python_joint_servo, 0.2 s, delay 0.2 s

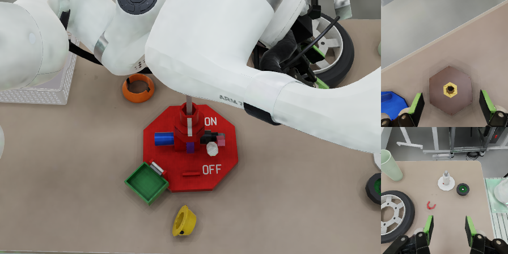R joints 27 0 22 -99 -28 66 138, 372 -188 318, -2 -70 -72, -100 3 0, 51. L joints -22 32 -8 -104 19 164 -17, 661 17 35, 44 -22 -87, -44 -90 0, 82. Camera -13 -8 861, 47 2 -88, 2 -100 -1
right.servo_j([0.473, 0.005, 0.376, -1.722, -0.496, 1.156, 2.417])
right.gripper.move(0.051)
left.servo_j([-0.384, 0.550, -0.137, -1.807, 0.340, 2.859, -0.295])
left.gripper.move(0.082)

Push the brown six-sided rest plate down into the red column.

left.servo_j([-0.394, 0.586, -0.126, -1.775, 0.345, 2.867, -0.300])
left.gripper.move(0.083)
